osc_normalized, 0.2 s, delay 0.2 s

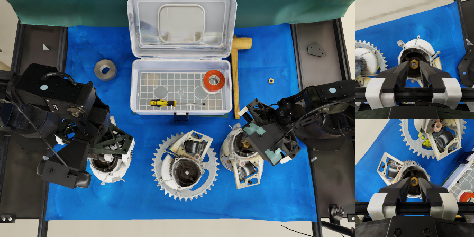R -94 -171 183, -28 36 -89, 78 62 0, 16. L -131 187 230, -40 11 -91, 26 97 0, 16. Camera -156 9 784, 21 0 -98, 0 -100 0

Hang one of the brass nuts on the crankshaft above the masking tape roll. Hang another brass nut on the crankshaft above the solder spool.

[0.002, -0.009, -0.007, -0.006, -0.004, 0.019, 1.00, 0.000, 0.001, -0.002, 0.000, 0.000, 0.000, 1.00]
